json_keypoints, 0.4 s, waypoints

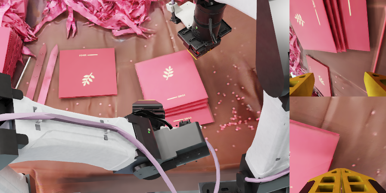R 337 -165 68, 6 -2 -100, 52 -85 5, 0. L 166 -25 60, 70 -3 -71, -71 6 -70, 60. Camera -126 -6 724, 47 -3 -88, -7 -100 -1
{"right": {"points": [329.5, -163.3, 188.2, 331.6, -156.7, 67.9, 342.0, -173.8, 68.9]}, "left": {"points": [82.0, -21.0, 145.1, 137.9, -22.6, 31.7, 194.5, -27.0, 87.7]}}

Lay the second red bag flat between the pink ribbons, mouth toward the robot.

{"right": {"points": [329.3, -166.2, 160.4, 323.9, -160.6, 40.2, 334.6, -177.6, 40.6]}, "left": {"points": [82.0, -21.0, 145.1, 137.7, -22.6, 31.5, 194.7, -27.1, 87.9]}}
